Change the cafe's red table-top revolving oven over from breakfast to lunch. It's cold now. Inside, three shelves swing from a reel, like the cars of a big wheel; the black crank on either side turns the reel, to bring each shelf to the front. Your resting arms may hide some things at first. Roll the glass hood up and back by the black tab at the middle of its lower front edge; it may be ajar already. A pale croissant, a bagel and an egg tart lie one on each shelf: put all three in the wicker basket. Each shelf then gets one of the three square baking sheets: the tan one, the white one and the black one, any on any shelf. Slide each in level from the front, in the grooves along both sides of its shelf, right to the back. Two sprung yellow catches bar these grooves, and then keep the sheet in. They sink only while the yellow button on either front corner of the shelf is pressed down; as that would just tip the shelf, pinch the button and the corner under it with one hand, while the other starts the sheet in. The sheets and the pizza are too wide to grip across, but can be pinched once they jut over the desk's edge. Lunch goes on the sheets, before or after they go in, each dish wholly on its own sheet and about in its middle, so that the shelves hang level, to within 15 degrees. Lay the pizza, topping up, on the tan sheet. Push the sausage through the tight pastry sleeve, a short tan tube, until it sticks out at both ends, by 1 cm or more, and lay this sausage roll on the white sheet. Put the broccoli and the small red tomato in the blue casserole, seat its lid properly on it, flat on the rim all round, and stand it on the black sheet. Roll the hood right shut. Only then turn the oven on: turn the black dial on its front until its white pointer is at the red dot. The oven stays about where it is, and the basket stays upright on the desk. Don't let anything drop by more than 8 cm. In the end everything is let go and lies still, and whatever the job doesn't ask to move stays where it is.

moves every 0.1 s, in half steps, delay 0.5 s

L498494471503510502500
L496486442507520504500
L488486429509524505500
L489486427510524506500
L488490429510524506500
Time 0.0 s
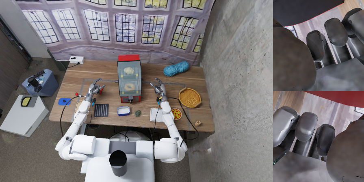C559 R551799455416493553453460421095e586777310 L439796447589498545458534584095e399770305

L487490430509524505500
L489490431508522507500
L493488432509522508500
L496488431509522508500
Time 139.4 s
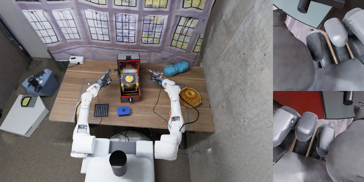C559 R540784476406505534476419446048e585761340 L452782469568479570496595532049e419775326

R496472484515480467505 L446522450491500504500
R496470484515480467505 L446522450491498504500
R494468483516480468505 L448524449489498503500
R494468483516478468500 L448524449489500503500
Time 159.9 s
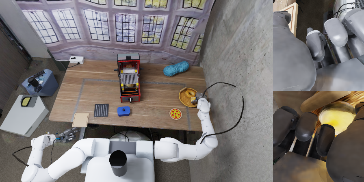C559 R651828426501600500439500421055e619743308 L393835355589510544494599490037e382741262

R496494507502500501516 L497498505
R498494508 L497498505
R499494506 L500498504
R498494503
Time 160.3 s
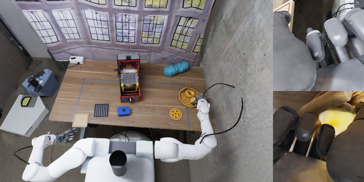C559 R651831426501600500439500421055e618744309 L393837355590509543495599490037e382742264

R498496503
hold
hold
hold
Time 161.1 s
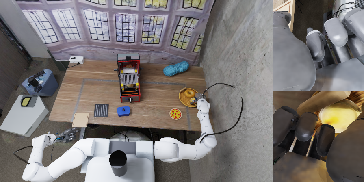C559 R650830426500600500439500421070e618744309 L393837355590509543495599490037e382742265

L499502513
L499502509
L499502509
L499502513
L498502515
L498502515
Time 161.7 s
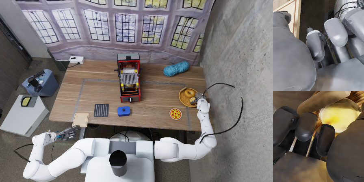C559 R650830427500600500439500421070e618744309 L393837360590509542495599491037e381743267

L498500508
L499500502500502500464
L499502497500502500464
hold
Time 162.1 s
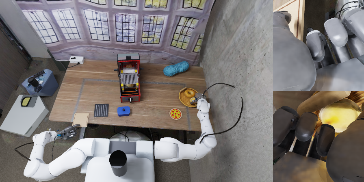C559 R650830427500600500439500421070e618744309 L393837362590509542495599491037e381743269

hold
hold
hold
hold
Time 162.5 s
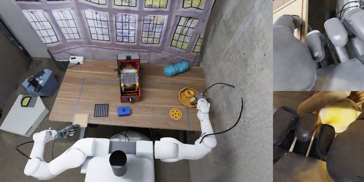C559 R650830427500600500439500421071e618744309 L393837363590509542494599491003e381744271

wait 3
R500490500500500500506 L500484500
R500480500498500499506 L500468500
R500436500 L501448503
R498400499 L500436504500502500500
R475400504505502512500 L504426509500506500500
R445422503506502526500e509486473 L509422512502506501500
R429468496503502534500e497518477 L528432516503506499500
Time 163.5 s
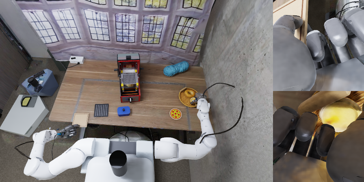C559 R651828427501600500439500421075e619742308 L393834363590509542495599491003e380742270

R427488499505506535500 L543444518503508499500
R448502498502504524500 L532466512501506498500
R447502500500504523500 L540476514501504498500
R436502500498504531500 L556482519500504500500
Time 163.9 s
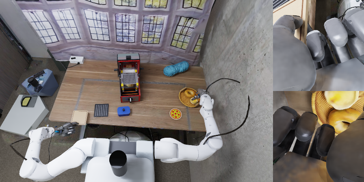C559 R645810427492600501438495422076e622736305 L394820365591508540495599491003e379738268

R445502499499502525500e488530497 L550482517503506499500
R448500502499504525500e487530499 L553486517503506499500
R438496503497508529500 L562488520e496496511
R446498501498504524500 L554488515501506498500e493490512
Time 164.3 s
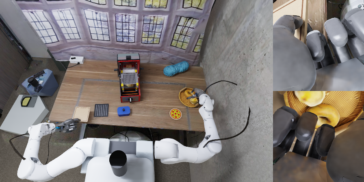C559 R634809427472596504437485424076e621740303 L401813368593507537496600492003e378736268

R444494505496504523500 L550496510500508500500
R435494504493508528500 L560494516
R442494504496504523500 L555490516503504499500
R442496504493504524500 L554490515503506499500
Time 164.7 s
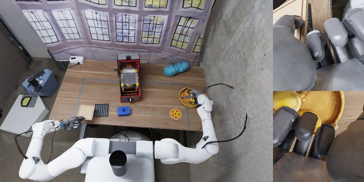C559 R622810426454589503439470427076e619744303 L413809373594505535497600493003e378738269

R434494506490508529500 L562488520501506498500e492496526
R443492506494506522500 L553488517501506498500e491494523
R441490505492504521500 L552492514502506501500
R434488506489506526500 L562492517500506500500
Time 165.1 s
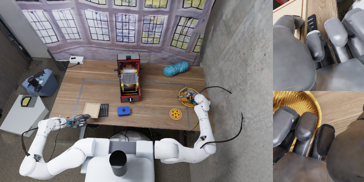C559 R611809427440580502442458430076e617748304 L423808375595505532497600494003e378738272

R440488507491504523500 L555488516501506498500
R442486508491506523500 L553490517
R434484510489508526500 L561490519502504501500
R439486509491504523500 L555490513503506499500
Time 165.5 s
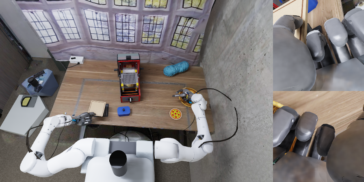C559 R600808427428569500447444436076e615751307 L433806379595505529497600494003e377738276

R441482510490504522494 L554488515
R437478512486508524494 L562488517500504500500
R444482509488506521500 L555488513
R441478510488504521500 L553488512
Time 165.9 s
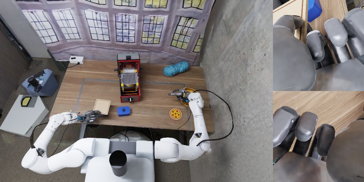C559 R588806429417555500455431443076e612754311 L444804383596504527497600495003e376739281

R435474513486506524500 L561486514
R442476513488506521500 L556486511501502498500e507522525
R444478514486506520492 L556486511498500499500e510528522
R440474516481508521492 L563480515498496499500
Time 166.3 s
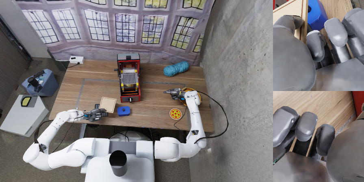C559 R577802430409542500464420451073e609756316 L455802386597503525498600496003e376739287

R444476514485506519500 L556478514
R444474514486504517500 L557480510498498499500
R438474515480506519500e478488545 L563480511498494499500
R444474514482506515500e481488540 L558480508500496500500
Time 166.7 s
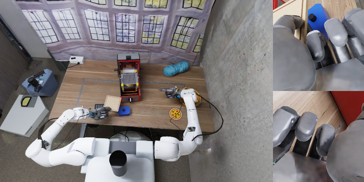C559 R566798432404528500474411462067e605757323 L465801389596504526498600494003e376741292

R444474514482506515493 L560476504497494498500
R438474515477508517493 L564474509496490500500
R442474513480504514500 L559474506498492499500e507506541
R444476509480506511500e515448534 L560472504498492499500e505500547
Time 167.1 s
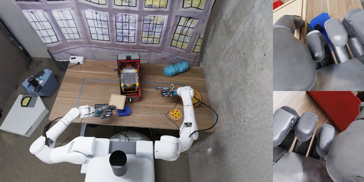C559 R554794435401515502485404475064e600757330 L476797392595505530497600493003e379746298

R438482508481506510500 L558476503496490502500
R441488505483504509500 L560474500496492500500
R440494500490502506500 L556474507497494498500e493452588
R444502498 L543480513496494502500e491434599
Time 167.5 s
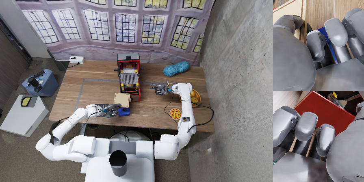C559 R542789437400505505494401489057e598752338 L487793394593505537499599490003e382751304

R446504494 L539482513498494503500
R468502495e510492499 L524488507
R476500498e517482498 L515492506
R481508496 L506496513
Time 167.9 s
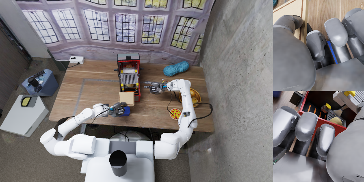C559 R531786439400501509499400499057e597747343 L496790395590507544499599486003e383749315

R475508495 L505496515
R477504496 L505496512500498500500e504486521
R480504495e513484501 L505498507e501482522
R481504496e519478499 L505496507
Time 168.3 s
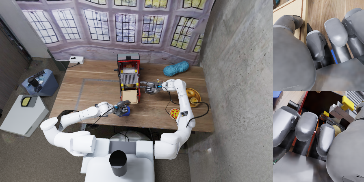C559 R523786438400500509500400500057e596748344 L501787398588509546498599485003e383741327

R487508495 L505498507
R484506495 L504498509499500502500
R488502497 L504498505e502486517
R492502498e506490501 L503498502e499484513
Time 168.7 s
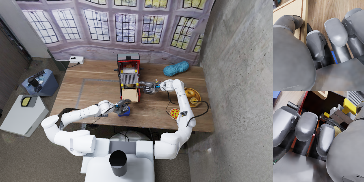C559 R519786438400500509500400500057e596747344 L502787400588508548499599485003e384740330

R497502498e509488501
hold
hold
hold
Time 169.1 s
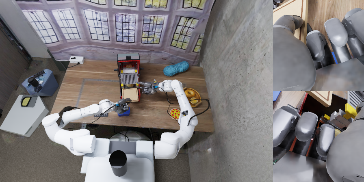C559 R517787437400501508499400500057e598745344 L503787402587509548498599484003e384739333

hold
hold
hold
hold
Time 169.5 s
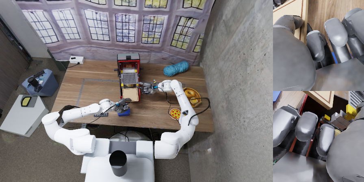C559 R516787437400501508499400500057e599744344 L503787402587510547498599484003e384737334

hold
R499500502500500500460
R499500502500500500460
R500500500500500500473
R500500500500500500479
R500500500500500500479
R500500500500500500479
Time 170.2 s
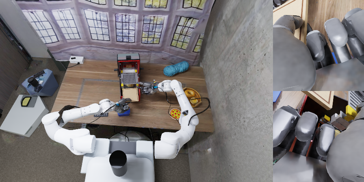C559 R516787437400500508500400500029e599744344 L503786402588510547498599484003e384737334

L500500504
L499502509502498501500
L499502513
L502504513503500502500e503488515
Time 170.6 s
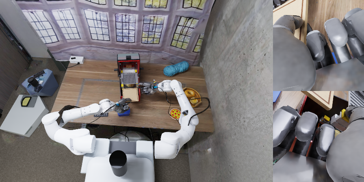C559 R516787437400500508500400500025e599744344 L503786402588509547498599484003e384737334

L499504509e502486513
L497502505
L498500503
hold
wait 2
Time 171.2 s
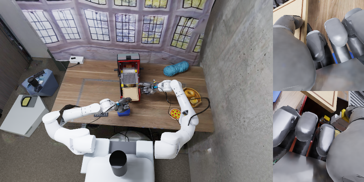C559 R516787437400500508500400500025e599744344 L503787404587509548497599486003e384736335

L498502503
L500504504
hold
hold
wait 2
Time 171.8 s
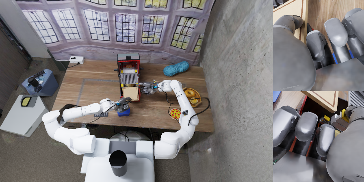C559 R516787437400500508500400500025e599744344 L503787405587509548497599486003e384736336

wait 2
L499500506
L497500512499498502500
L497500512
L499496513
L496498519e500476516
L494496522e499472518
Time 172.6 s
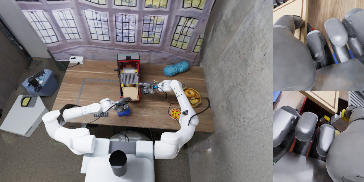C559 R516787437400500508500400500025e599744344 L503787405587509548497599486003e385736336

L490496522
L500500500500500500500
hold
hold
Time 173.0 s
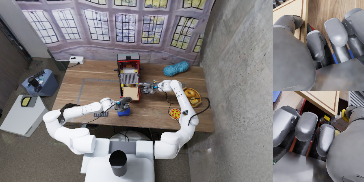C559 R516787437400500508500400500025e599744344 L504788406587510547497599485003e385735338

hold
L495498497
L492496493502496501500
L493494489
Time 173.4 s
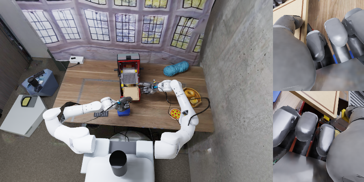C559 R516787437400500508500400500025e599744344 L504788406588510547496599485003e385733339

L496498486e496484502
L498500492e497484505
hold
hold
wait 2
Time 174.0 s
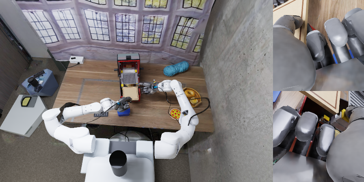C559 R516787437400500508500400500025e599744344 L503787405587510549496599486003e385732338

L499500502
L501502503
hold
hold
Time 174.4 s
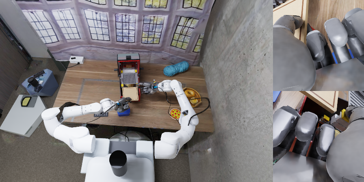C559 R516787437400500508500400500025e599744344 L503787405587510549496599486003e384731339

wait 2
L500500507
L500500512501498498500
L499500513
L499500513
L498502515e502482513
L499498513e503476515
L497498510
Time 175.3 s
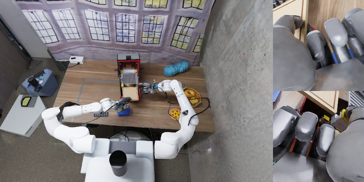C559 R516787437400500508500400500025e599744344 L503787406587510549497599486003e385731339

L498500503
hold
hold
hold
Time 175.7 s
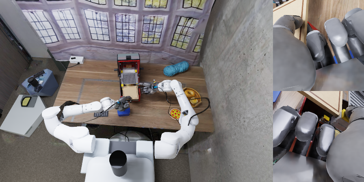C559 R516787437400500508500400500025e599744344 L503787408587509549497599486003e385730340

hold
L498500527
L495500553
L492498567
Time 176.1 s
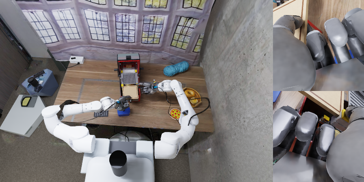C559 R516787437400500508500400500025e599744344 L502787409587510549497599486003e385728342

L491498568
L492498562
L492498553e514480524
L494500543e512478523
L498500524
L499500518
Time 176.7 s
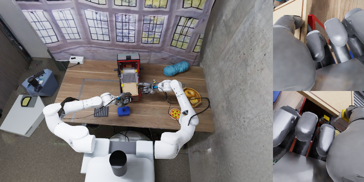C559 R516787437400500508500400500025e599744344 L502787419587509549497599486003e387727345

L499500518
L498500520
L497500517
L498500515e505482512
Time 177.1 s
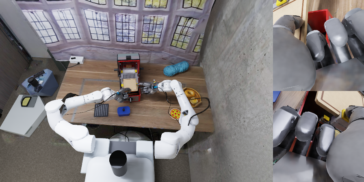C559 R516787437400500508500400500025e599744344 L501787428586509550497599486003e390724349

L498500515e506480513
L498500515
L498500511
hold
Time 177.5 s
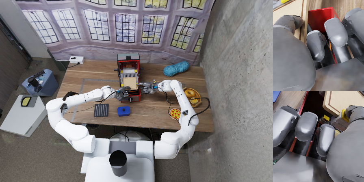C559 R516787437400500508500400500025e599744344 L500787431586509549497599486003e391723351

hold
hold
hold
L501500498498500499520
